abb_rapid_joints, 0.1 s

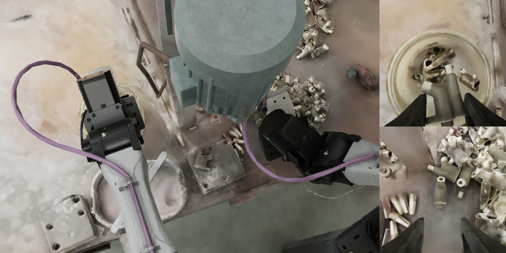R joints 24 80 36 -13 21 29, 312 -156 70, 60 -12 -79, -19 -98 0, 33. L joints -13 115 97 -42 0 -1, 494 117 152, 50 -12 -86, -21 -98 1, 34. Camera 161 153 1026, 25 -16 -96, -55 -83 0
T_ROB_R: MoveAbsJ [24.0,79.8,35.5,-13.2,20.6,29.0], vmax, fine, tool0;
T_ROB_R: g_MoveTo 33.2;
T_ROB_L: MoveAbsJ [-12.7,114.8,97.5,-41.9,0.4,-0.6], vmax, fine, tool0;
T_ROB_L: g_MoveTo 33.8;

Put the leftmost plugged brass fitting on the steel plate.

T_ROB_R: MoveAbsJ [24.5,81.6,35.3,-10.5,22.4,30.3], vmax, fine, tool0;
T_ROB_L: MoveAbsJ [-12.3,116.6,100.0,-43.1,-0.8,-1.8], vmax, fine, tool0;
T_ROB_L: g_MoveTo 0.0;
